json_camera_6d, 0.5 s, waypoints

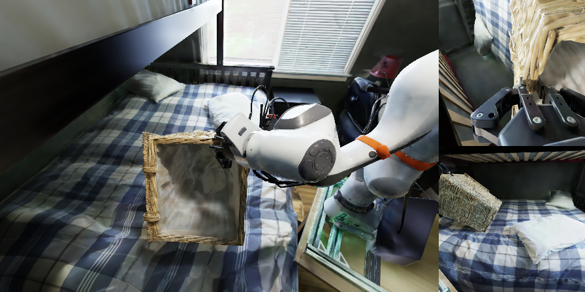R -17 -10 561, -50 -10 86, -3 99 10, 19. Camera 906, 0 -73 -68
{"arm": {"position": [-0.017, -0.010, 0.561], "rotation": [0.866, -0.026, 0.498, -0.026, 0.995, 0.098], "gripper": 0.019}}

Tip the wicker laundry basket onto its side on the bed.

{"arm": {"position": [-0.020, 0.053, 0.528], "rotation": [0.857, -0.096, 0.507, -0.040, 0.967, 0.250], "gripper": 0.000}}
